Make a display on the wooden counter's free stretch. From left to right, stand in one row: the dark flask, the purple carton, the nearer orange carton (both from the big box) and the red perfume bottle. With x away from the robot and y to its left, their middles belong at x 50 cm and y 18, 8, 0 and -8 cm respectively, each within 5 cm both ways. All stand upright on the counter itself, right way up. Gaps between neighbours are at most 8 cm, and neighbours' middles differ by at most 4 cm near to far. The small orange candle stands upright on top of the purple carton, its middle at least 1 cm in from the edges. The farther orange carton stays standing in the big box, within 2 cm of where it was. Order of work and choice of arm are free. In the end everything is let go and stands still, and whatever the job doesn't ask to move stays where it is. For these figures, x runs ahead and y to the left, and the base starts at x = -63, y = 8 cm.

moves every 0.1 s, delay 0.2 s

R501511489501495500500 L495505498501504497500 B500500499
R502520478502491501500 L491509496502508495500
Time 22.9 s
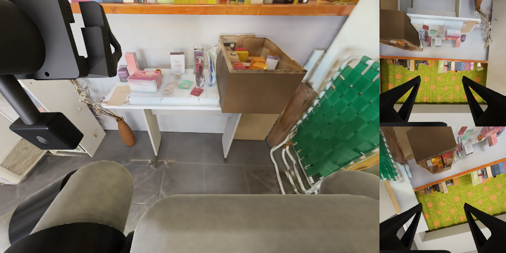C547 R577507318501535594406469512090e616559238 L461523310504540592400504503089e411566240

R504525473502489502500 L487511495502509493500
R503527475501488502500e485539487 L487510497502509493500
R501529476501486502500e483539491 L488509500502510493500e511523495
R501522481502489502500 L490506501502508494500e508517498
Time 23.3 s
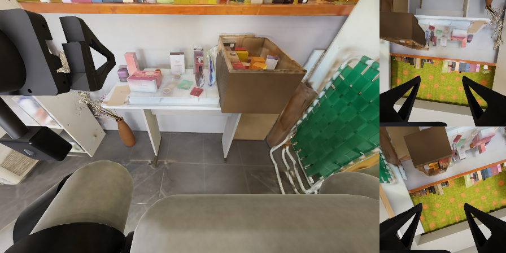C547 R577516309486533593405469497090e613569233 L458527308519537591402512516089e414574238

R498521485503487503500 L492506506502510493500
R493527488502482503500 L494505510502513493500
R492526497501481503500 L496499515503513493500
R491521506501483502500 L499496518503512494500
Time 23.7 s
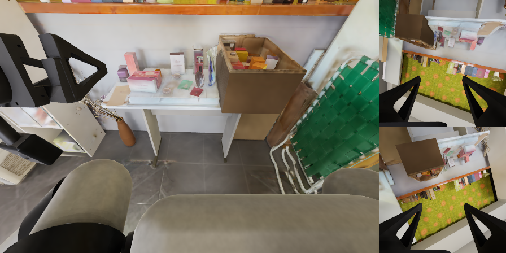C547 R576525303468531590408468479090e608579232 L455531310535534587407520529089e416580240

R486515516501484500500 L503493522503511496500
R485509521501485500500 L505490523502510497500
R485504525500488500500 L507488526501509497500
R486500527500490500500 L508487528501508497500
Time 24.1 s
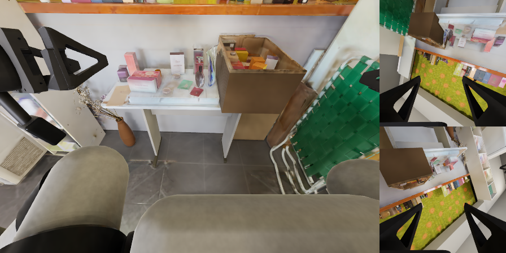C547 R571535309444531577418465454090e607585240 L456530319554528579416528547089e417582253

R485497530500491499500 L510485529501507498500
R486495531500492499500 L511483529500507499500e495480527
R487492530500494498500 L512482529500506500500e494476525
R488491530500495498500 L512482530499504500500
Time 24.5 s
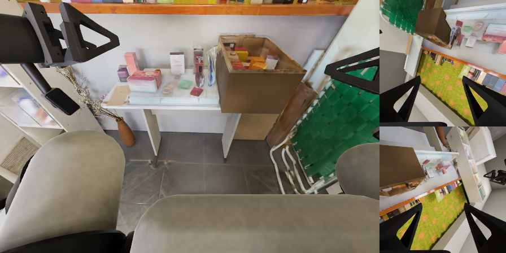C547 R564535321434533567425463444090e609582254 L460525331564526572424532556089e416577265

R493492520 L509486520
R494491520500498500500 L509485520499502500500
R492491526499498500500 L511483526498502501500
R493492523499498499500e503484516 L510484523498501501500
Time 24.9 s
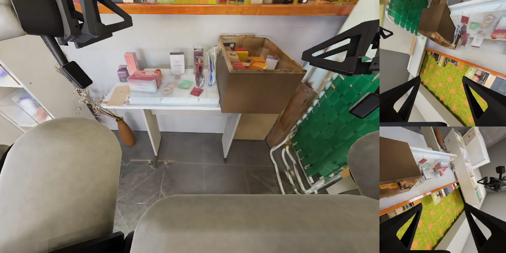C547 R560533330431535563428465441090e610578265 L464521340567528568426534559089e416571273

R494488522500499499495e504480515 L510481520499501501495e496471511
R493489528498499498495 L512482526497501502495e496466512
R493490525 L511484524497500503500
R493485524499500497500 L510479522498499503500
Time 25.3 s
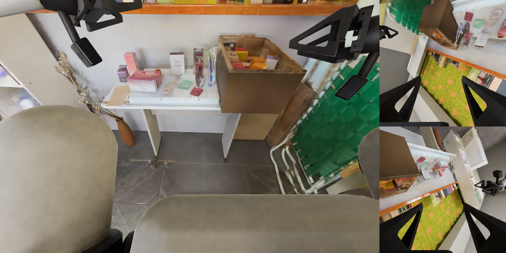C547 R556531342429539559429464439084e610570273 L469516352569533564428537559084e416560281

R492484529498501497500 L511478526497498504500
R494486526499501497500 L511480522497498504500e501459506
R494482525499502497500e501466512 L509477518497497504500e500455501
R492481529497503496500e501457511 L508479519496495506500
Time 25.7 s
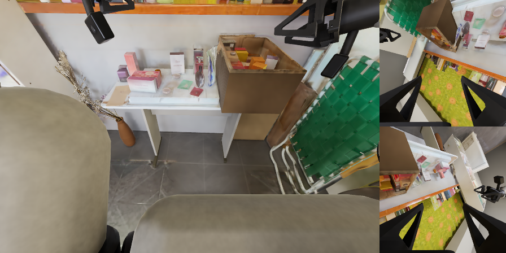C547 R553527351431544558428465440084e609561281 L474511361568538562427537557084e417548286

R496482525498504495500 L506481516497495506500
R498476522498506494500 L504479513497493508500
R496474525496508492500 L504480514494491510500
R500480517498507494500 L503482506497494507500e510460494
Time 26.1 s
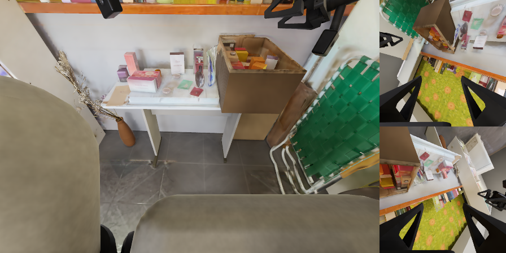C547 R549520362436551557424466445084e609545285 L478505369561549562421536549084e419529287

R504476509499508494500 L501479497498494507500
R505479508495511491500 L499486496495492509500
R507474501495513489500e493436478 L494487492494488512500
R509466492497513489500e491438472 L492483484495488512500
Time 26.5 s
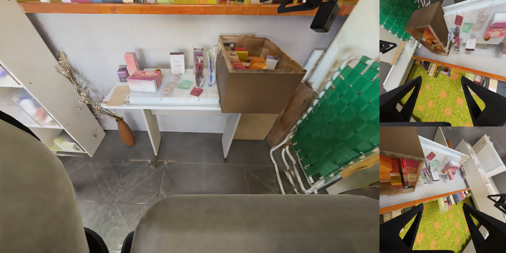C547 R548516367447561559416471455084e607529285 L480502370551560562414531541084e423515285

R514468482497514489500 L488485477496488512500
R516473478496516489500 L483490475496487511500
R517478472496515490500 L481494471495487511500
R517478469497514491500 L480495468495488510500
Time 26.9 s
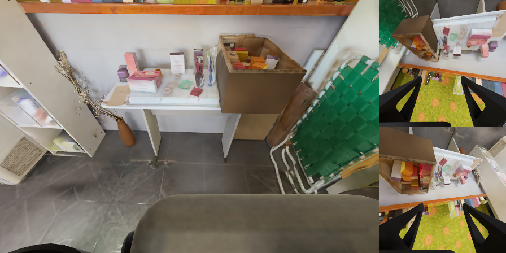C547 R552507362473575560404485476084e602506274 L477500363528574561404517523084e428499274

R513484477498509494500 L485494477498491507500
R513487477498509494500 L484496477499491506500
R515492472496511493500 L483502472496491507500
R515491471497510494500 L482502471496491507500
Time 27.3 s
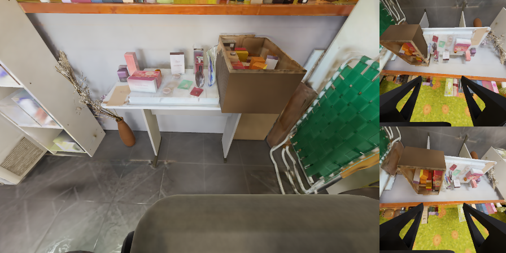C547 R557502352491581559401495491084e599496262 L472500353512580559401508509084e430493263

R509485475493505497500 L488492475492495504500
R505487478486502499500 L494489477486498502500
R502488482483500500500 L496487480484499501500
R496481479487500499500e429448487 L503482478486501502500
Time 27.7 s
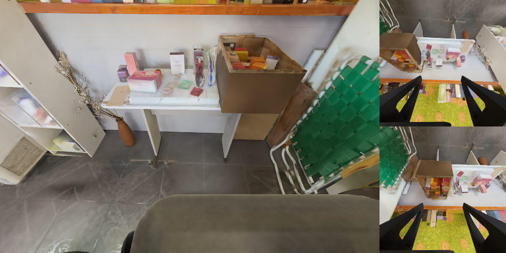C547 R563501341500589546400499501084e593489255 L465501342503589545400504500084e435487257

R492470483494498498500e453453491 L506475484494502503500e541457492
R495471482496501498500e472460488 L504473483496500503500e523462488
R497479490494499499500 L502481489494501501500
R495485488494500501500 L500486487493499500500
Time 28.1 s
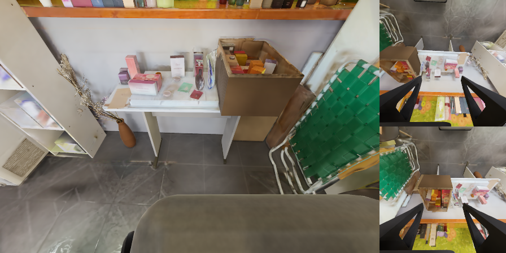C546 R566498333501595531400501502084e581475252 L468498334502595531400502499084e451475253

R498490492493500500500 L499490490493500500500
R503490497493499500500e502472504 L496490495494502502500
R502487492493500501500 L500487490494501501500
R503490492491500501500 L495491491491500501500
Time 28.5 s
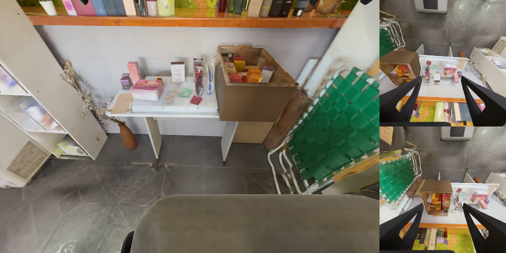C545 R564505331501597523400501499084e581476251 L470506330501597523400502498084e453476251

R499489488492501500500 L496490487492498500500
R497487492493499500500 L500488490493501500500
R501489497494497499500 L497489495494502501500
R500489494493499500500 L497489492493500501500
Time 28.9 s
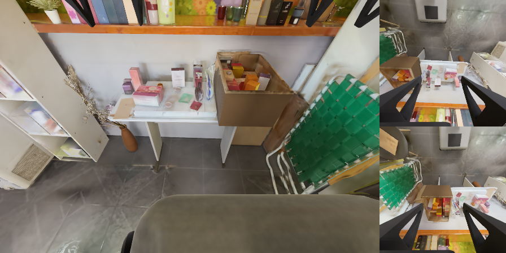C546 R566517331500599512400500502084e581479255 L469517330501599512400502497084e453479255

R505493494492500500500 L495492492492500501500
R502489492491499500500 L496490491491501501500
R499487491491498500500 L499487490491502500500
R501491493492499500500 L498490492493501500500
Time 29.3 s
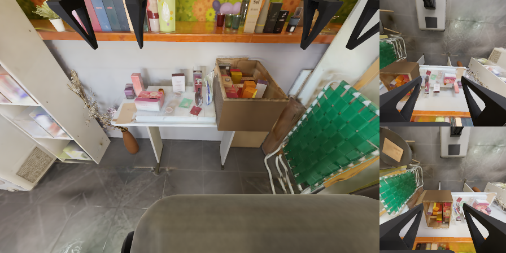C546 R562521322501600503400501501084e578476250 L464521323501600503400501499084e447476251

R499489495493499501500 L497491493493501500500
R501492494493499501500 L498492492493501500500
R501492494494500500500 L497493492494500500500
R501493494495500500500 L498493493494500500500
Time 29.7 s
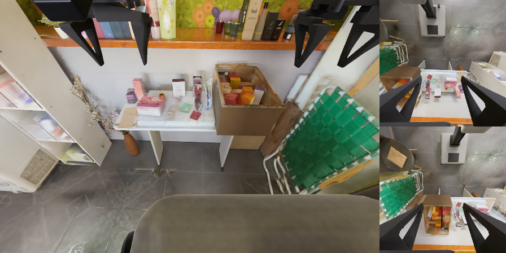C546 R565531322501600494400501500084e582480254 L468531322502600494400502499084e450480255

R501494495495500500500 L498494493495500500500
R500495495495500500500 L498495493495500501500
R501495495495500500500 L498494494495500501500
R499496497496499500500 L498497496496500501500
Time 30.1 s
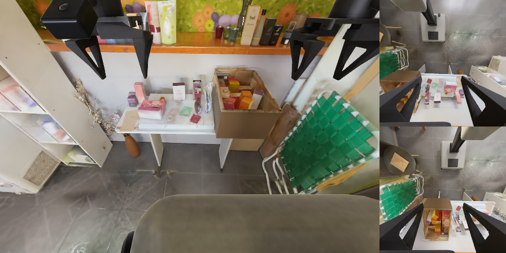C547 R563539313501599487400501501084e579483249 L465539315502599487400502500084e446483251

R500497499 L499498498
L499499498
L498500498
L498501498
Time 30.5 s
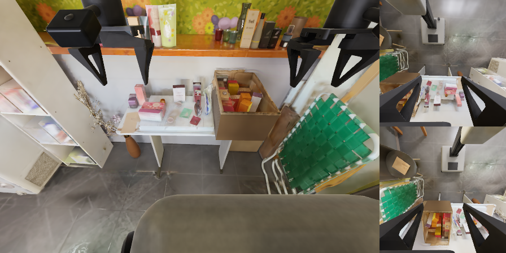C546 R564541318501599483400501500084e580483256 L466541319501599484400501500084e448483258

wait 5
B505500499
B510500499
B515500499
B518501499
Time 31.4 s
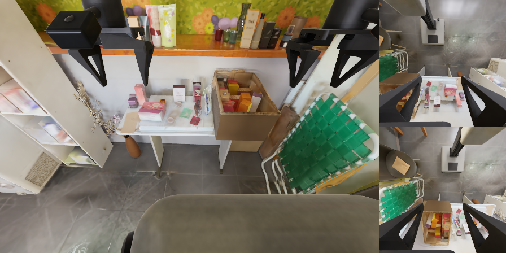C546 R564542318501599483400501500084e580483257 L465542319501599483400501500084e448483259

B519501499
B519501499
B519501499
B519501499
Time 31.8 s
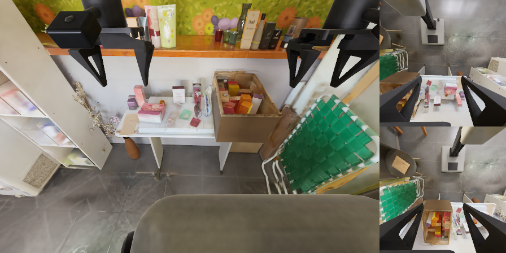C546 R568543318501599483400501499084e585484256 L469543318501599483400501499084e452485257

B519502499
B519502499
B519502499
B519502499
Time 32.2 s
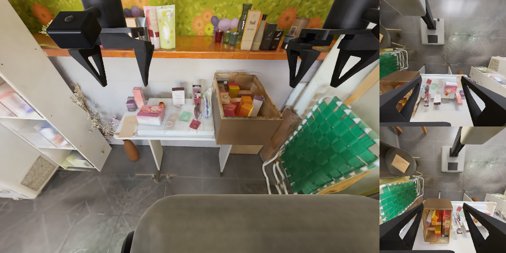C545 R566539321501599483400501499084e583480260 L467539321501599483400501499084e450480260

B519502500
B519502499
B519502499
B519502499
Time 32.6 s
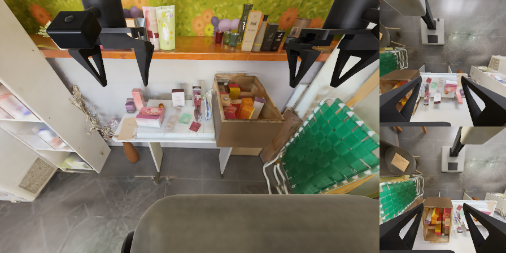C546 R567542316501599483400501500084e583484254 L468542317501599483400501500084e450484256

B519502499
B519502499
B519502499
B519502499
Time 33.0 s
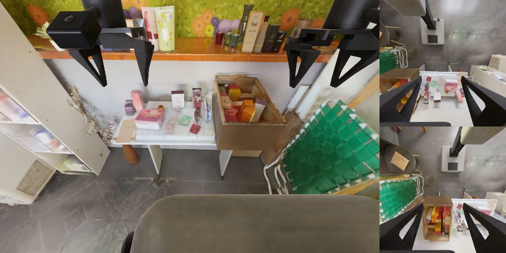C548 R568540317501599483400501500084e584482255 L469540318501599483400501500084e451482257

B519502499
B519502499
B519502500
B519502499
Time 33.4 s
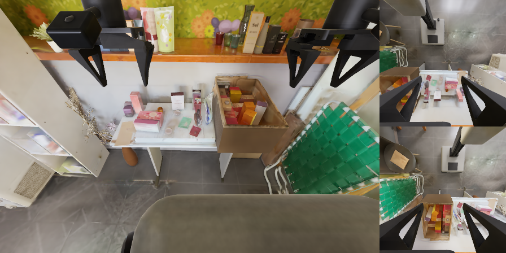C546 R566539318501599483400501499084e583481257 L467539318501599483400501499084e450481257

B519502499
B520502499
B519502499
B519502499
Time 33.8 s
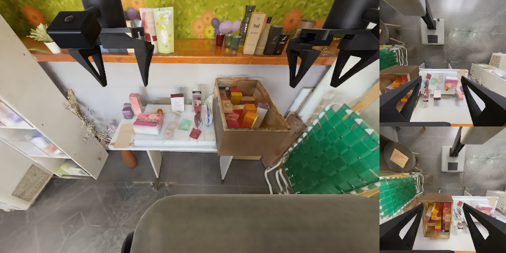C546 R565538317501599483400501499084e581479255 L466538317501599483400501500084e448479256

B519502499
B519501499
B519501499
B519502499
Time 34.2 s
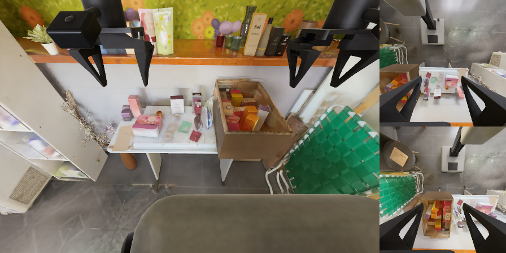C546 R565539317501599483400501500084e581480255 L466539317501599483400501500084e448480256

B519502499
B519502499
B519502499
B519502500
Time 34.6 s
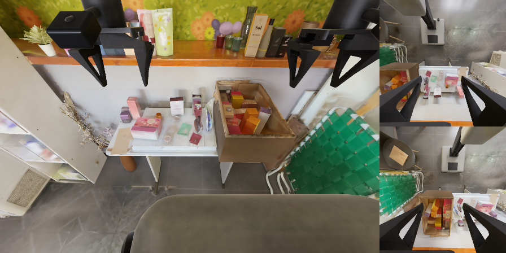C546 R565540320501599483400501499084e582482258 L467540320501599483400501499084e449482259

B519502499
B519502499
B519502499
B520502499
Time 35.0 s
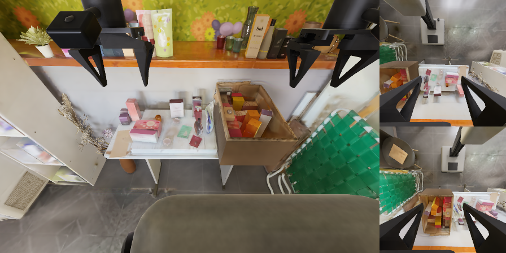C546 R563541320501599483400501498084e580482259 L465541319501599483400501499084e448482258

B520502499
B519502499
B519502499
B519502499
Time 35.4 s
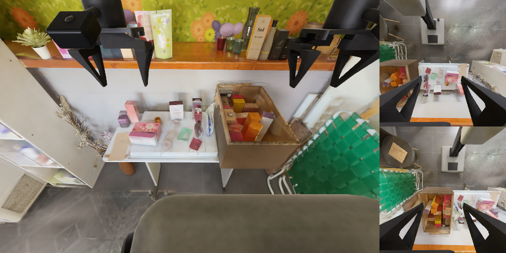C546 R565540318501599483400501499084e581482256 L466540318501599483400501500084e448482257

B519502499
B519502499
B519502499
B519502499
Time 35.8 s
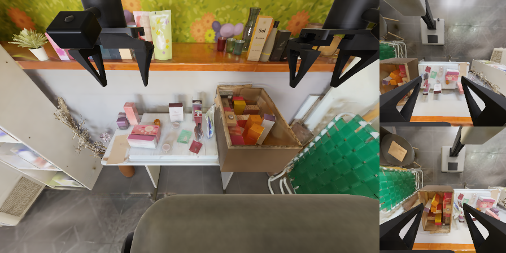C546 R565541319501599483400501499084e581483257 L466541319501599483400501500084e449483258

B519501499
B519501500
B519502500
B519502499
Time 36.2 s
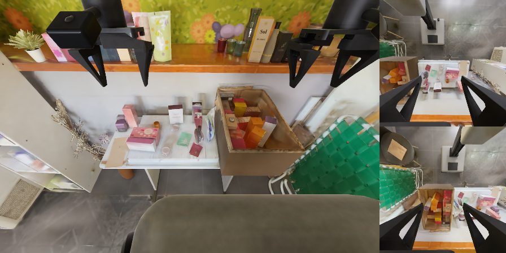C546 R563539317501599483400501499084e579481255 L464539317501599483400501499084e446481256

B519502499
B519502499
B519502499
B519502499
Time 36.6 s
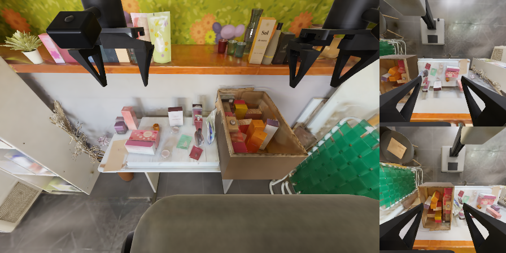C546 R566539317501599483400501500084e582481255 L467539318501599483400501500084e449481257

B519502499
B519502499
B519502499
B519502499
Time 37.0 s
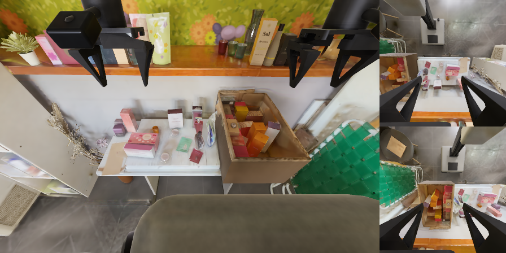C546 R565541320501599483400501499084e581482259 L466541321501599483400501500084e449482260

B519502499
B519502499
B519502499
B519501499
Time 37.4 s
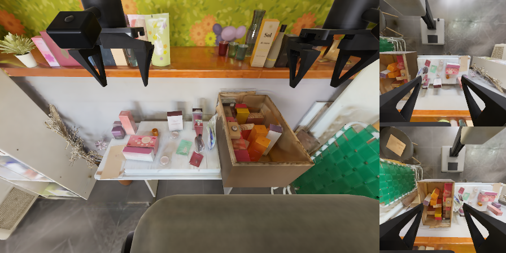C547 R566543316501599483400501499084e583485255 L467543316501599483400501499084e450485255

B519501499
B519502499
B519502499
B519502499
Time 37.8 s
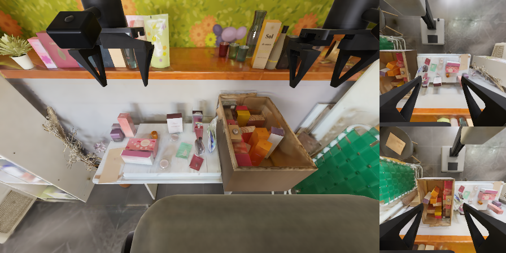C546 R565539318501599483400501499084e581481256 L466539319501599483400501500084e448481257

B519502499
B519502500
B519502499
B519502499
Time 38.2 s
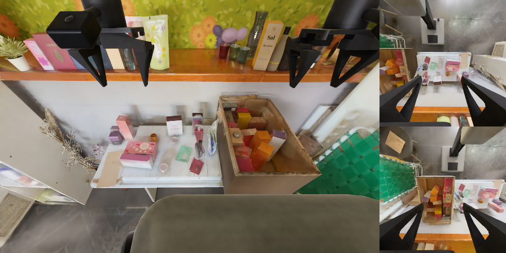C547 R565541319501599483400501499084e582483258 L466541319501599483400501500084e449483258

B519502499
B519502499
B519502499
B519502499
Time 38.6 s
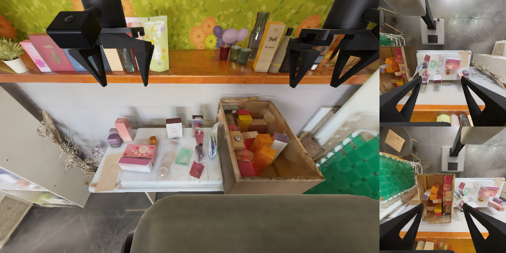C546 R567536321501599483400501499084e583478259 L468536321501599483400501499084e450478259

B519502499
B519501499
B519501499
B519502499
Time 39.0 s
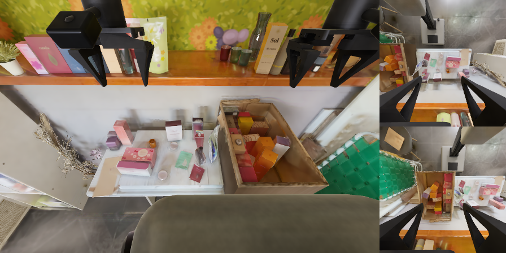C546 R562539315501599483400501499084e579481253 L463539315501599483400501500084e446481254

B519502499
B519502499
B519502499
B519502499
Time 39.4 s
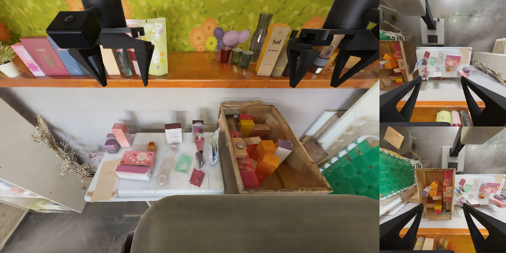C546 R564535322501599483400501499084e581476261 L465535322501599483400501499084e448477261

B519502500
B519502499
B519502499
B519502499
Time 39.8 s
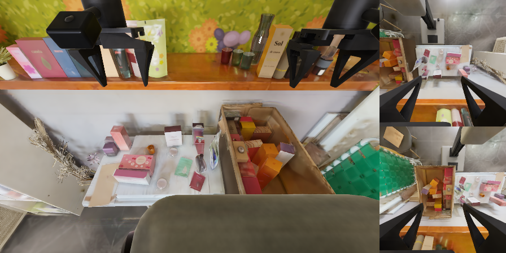C546 R566541320501599483400501500084e582482259 L467541321501599483400501500084e449482260

B519502499
B519502499
B519502499
B519501499
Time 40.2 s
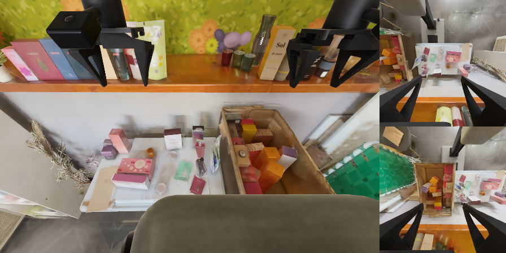C546 R566541318501599483400501499084e582482257 L467541318501599483400501499084e450482257

B519501499
B519502500
B519502499
B519502499
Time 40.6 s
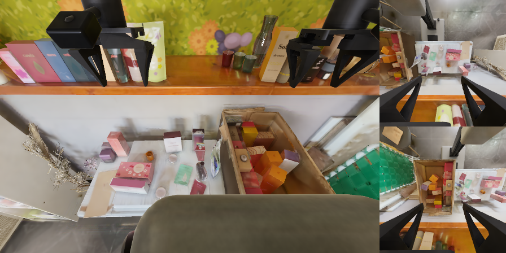C546 R564539319501599483400501499084e580481257 L465539319501599483400501500084e447481258

B519502499
B519502499
B519502499
B519502499
